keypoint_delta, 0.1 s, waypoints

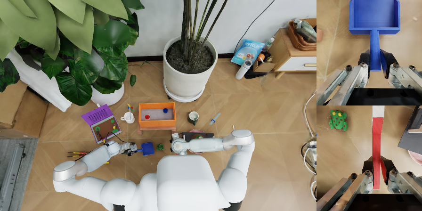R 111 1368 246, -1 100 9, 96 -1 27, 14. L -202 1427 252, 44 89 10, 21 1 -98, 17. Camera 1506, -2 91 41, 100 2 0

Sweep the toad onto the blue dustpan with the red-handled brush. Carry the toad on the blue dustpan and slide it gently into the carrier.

R489515493514499505487500496 L500500500497500515504501482
